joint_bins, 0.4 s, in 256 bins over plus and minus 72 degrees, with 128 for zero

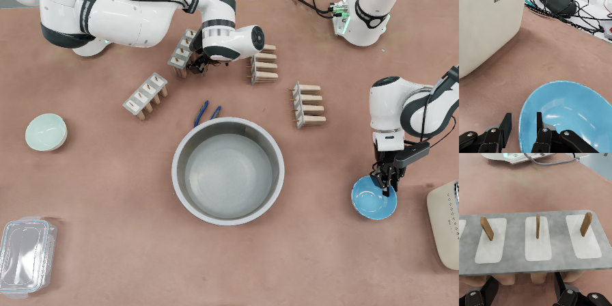R joints 22 61 56 -103 -33 90 -145, 109 -117 29, -32 -63 -70, -89 45 0, 71. L joints 48 43 -50 -129 140 138 -144, 628 511 44, 72 20 -66, 43 -88 21, 34. Camera 830 29 1042, -32 -2 -95, 2 100 -3

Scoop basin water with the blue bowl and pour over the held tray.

127 127 128 126 127 129 127 205 128 128 128 128 128 128 128 102
